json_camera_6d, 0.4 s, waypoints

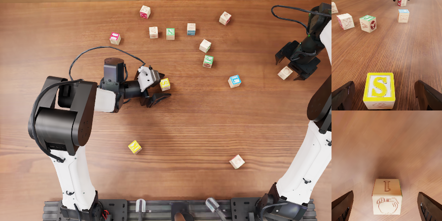R 415 -138 834, 0 31 95, 66 71 -23, 74. L -5 -84 831, 91 -14 39, 28 91 -31, 74. Camera 787, -1 -30 -95
{"right": {"position": [0.415, -0.138, 0.834], "rotation": [0.749, -0.630, 0.203, 0.662, 0.713, -0.231], "gripper": 0.074}, "left": {"position": [-0.005, -0.084, 0.831], "rotation": [0.311, -0.394, -0.865, 0.276, 0.908, -0.315], "gripper": 0.074}}

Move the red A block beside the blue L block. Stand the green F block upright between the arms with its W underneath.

{"right": {"position": [0.415, -0.134, 0.841], "rotation": [0.749, -0.629, 0.210, 0.663, 0.711, -0.235], "gripper": 0.074}, "left": {"position": [-0.006, -0.088, 0.836], "rotation": [0.321, -0.405, -0.856, 0.296, 0.902, -0.315], "gripper": 0.074}}
